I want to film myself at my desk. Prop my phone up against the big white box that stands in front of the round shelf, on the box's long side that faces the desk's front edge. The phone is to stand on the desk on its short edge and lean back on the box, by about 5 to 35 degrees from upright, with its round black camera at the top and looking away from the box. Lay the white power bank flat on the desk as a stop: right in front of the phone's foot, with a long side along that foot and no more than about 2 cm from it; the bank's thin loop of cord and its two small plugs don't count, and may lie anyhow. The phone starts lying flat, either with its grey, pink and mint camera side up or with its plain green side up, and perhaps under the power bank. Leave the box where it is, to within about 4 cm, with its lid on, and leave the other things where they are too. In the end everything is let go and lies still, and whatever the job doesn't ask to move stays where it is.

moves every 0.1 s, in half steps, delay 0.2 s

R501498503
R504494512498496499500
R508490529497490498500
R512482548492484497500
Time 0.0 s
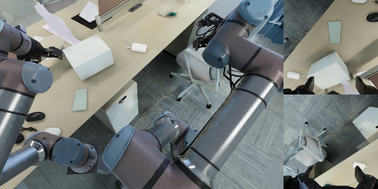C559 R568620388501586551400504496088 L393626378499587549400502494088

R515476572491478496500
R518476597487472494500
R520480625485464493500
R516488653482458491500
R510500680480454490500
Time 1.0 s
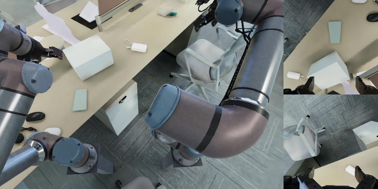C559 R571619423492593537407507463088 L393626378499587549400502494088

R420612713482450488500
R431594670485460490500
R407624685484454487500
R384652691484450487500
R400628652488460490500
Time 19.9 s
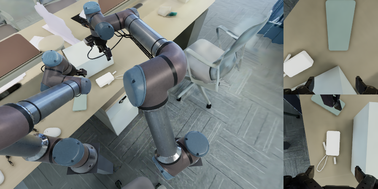C559 R437677429500600500436500577088 L391695406496592539401501489088

L477634452493498500500
L481598459
L488564471
L492536483
L497520491
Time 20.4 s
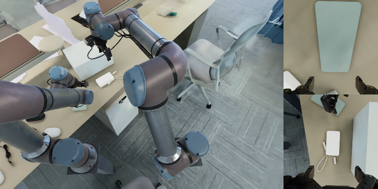C559 R437677429500600500436500577088 L387719400496594535401500488088

L498510496
L499506497
L499504497
hold
hold
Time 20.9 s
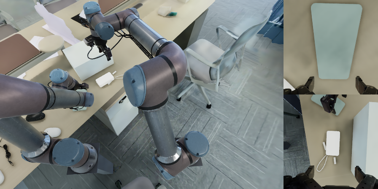C559 R437677429500600500436500577088 L387723398496594534401500488088

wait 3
L499510502
L501522503
L501534503
L501542503
L501540503
L501532491
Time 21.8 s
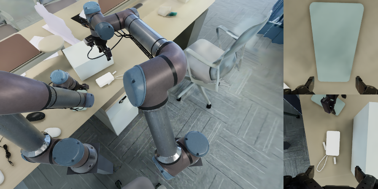C559 R437677429500600500436500577088 L386726398496594534401500488088

L504520479
L505512467
L507506459
L508502455
L507500452
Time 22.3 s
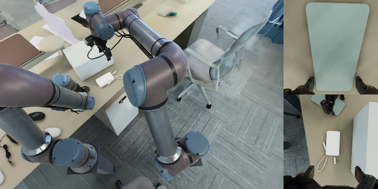C559 R437677429500600500436500577088 L387730395496594534401500488088

L507500452
L507500452
L505500463
L504500472
L503498481
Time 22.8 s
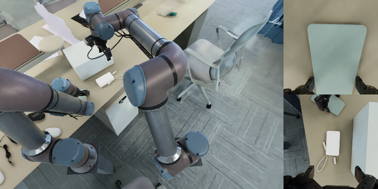C559 R437677429500600500436500577088 L388731389496594534401500488088

L503498488500500500460
L502498494500500500460
L502498497500500500460
hold
L501500498500500500460
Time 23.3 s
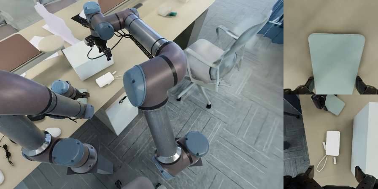C559 R437677429500600500436500577088 L388731385496594534401500488086

L500500500500500500460
L500500500500500500460
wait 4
R498496499504502505500 L499488502
R498492499505504510500 L499476502
R497490498507506514500 L501464503
R497484498508508517500 L501456503
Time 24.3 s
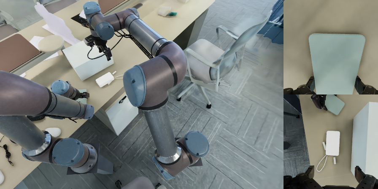C559 R437677429500600500436500577088 L388731385496594534401500488084

R496484500509510520500 L502452501
R494482498509510520500 L500450500
R494482498509510520500 L499448502498498496490
R495482497509510520500 L497448501494498491490
R495482497509510520500 L494448501490498489490
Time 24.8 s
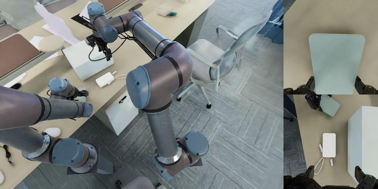C559 R436675429491600504440491580088 L388724385496594533401500488084

R497484498509510520500 L493450500488498485490
R497484498509510520500 L493450500486498484490
R497484498509508520500 L493450500488498482490
R497486498507506514500 L496460500490500486490
R497486498507506514500 L496460500490500486490
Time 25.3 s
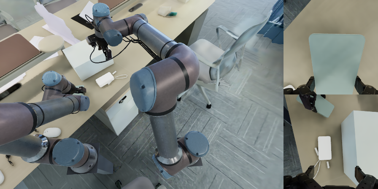C559 R435673428482598509446482582088 L387717385501596529401505486084

R497486498509508515500 L496458500490500486490
R497484498508508517500 L494456501488498485490
R497484498509510520500 L493452500486498484490
R497482498509510520500 L493450500485498483490
R497482498509510520500 L493450500485498483490
